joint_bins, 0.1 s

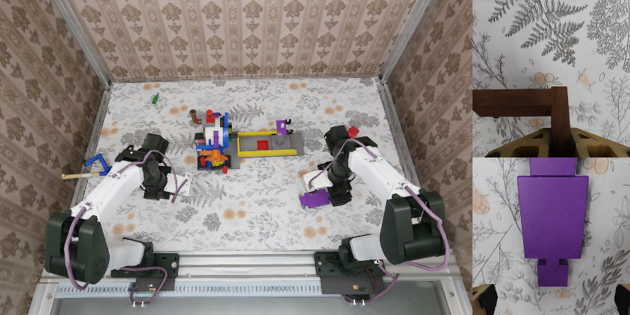R joints 10 79 51 -61 -1 -92, 215 -267 72, 0 1 -100, 98 20 0, 76. L joints -13 72 47 -57 3 83, 214 247 77, 11 -8 -99, -99 11 -12, 10. Camera -158 1 948, 49 3 -87, 0 -100 -3

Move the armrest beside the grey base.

128 128 128 128 128 128 211 132 126 123 133 140 127 0
